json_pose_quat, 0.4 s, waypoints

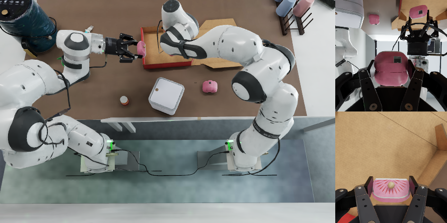R 508 -22 79, 5 -5 -100, -84 -54 -2, 64. L 393 137 252, 5 -94 -34, 100 5 -1, 64. Camera -156 16 1131, 27 0 -96, -1 -100 0
{"right": {"position": [0.508, -0.022, 0.079], "rotation": [0.011, 0.878, -0.478, 0.037], "gripper": 0.064}, "left": {"position": [0.393, 0.137, 0.252], "rotation": [0.415, 0.562, 0.595, -0.398], "gripper": 0.064}}

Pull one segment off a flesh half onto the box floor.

{"right": {"position": [0.515, -0.024, 0.063], "rotation": [0.017, 0.885, -0.464, 0.035], "gripper": 0.024}, "left": {"position": [0.393, 0.138, 0.251], "rotation": [0.420, 0.558, 0.595, -0.398], "gripper": 0.024}}
